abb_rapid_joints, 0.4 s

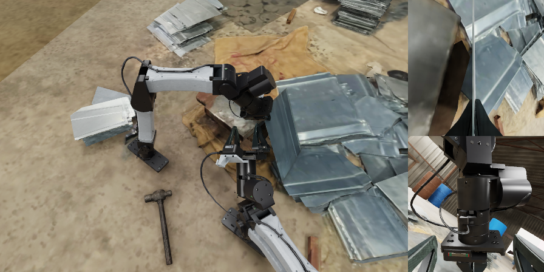R joints 66 16 7 40 24 -58, 148 -95 349, 69 54 48, 18 -77 61, 76. L joints -55 100 102 -51 -8 -68, 287 -109 283, 49 -46 -74, 12 -81 57, 2. Camera -238 -241 886, 45 35 -82, 62 -79 0
T_ROB_R: MoveAbsJ [65.8,15.8,7.3,40.2,23.8,-58.0], vmax, fine, tool0;
T_ROB_R: g_MoveTo 76.3;
T_ROB_L: MoveAbsJ [-55.1,99.9,102.3,-51.0,-7.9,-68.0], vmax, fine, tool0;
T_ROB_L: g_MoveTo 2.2;

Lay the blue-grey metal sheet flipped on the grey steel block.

T_ROB_R: MoveAbsJ [65.8,15.8,7.3,40.1,23.8,-58.0], vmax, fine, tool0;
T_ROB_R: g_MoveTo 76.4;
T_ROB_L: MoveAbsJ [-55.1,100.9,103.8,-49.9,-6.3,-67.6], vmax, fine, tool0;
T_ROB_L: g_MoveTo 0.0;
